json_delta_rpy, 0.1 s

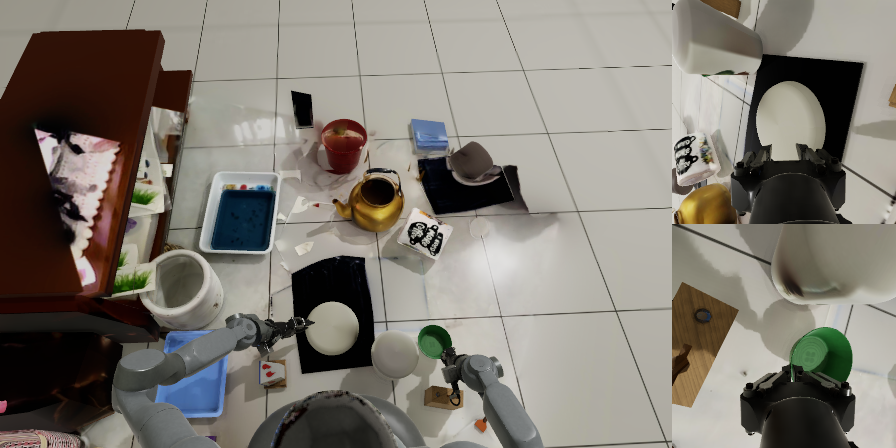R 326 -377 76, 32 9 -94, 91 26 33, 3. L 451 82 97, 25 -67 -69, -26 65 -72, 37. Camera 66 -1 1542, 48 -2 -88, -4 -100 0

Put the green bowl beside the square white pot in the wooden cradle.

{"right": {"position": {"x": 10.9, "y": 7.2, "z": 3.6}, "rotation": {"roll": 0.2, "pitch": 0.1, "yaw": 1.0}, "grip": 0.00}, "left": {"position": {"x": 1.8, "y": -4.6, "z": 9.0}, "rotation": {"roll": 2.2, "pitch": 1.0, "yaw": 0.7}, "grip": 0.37}}
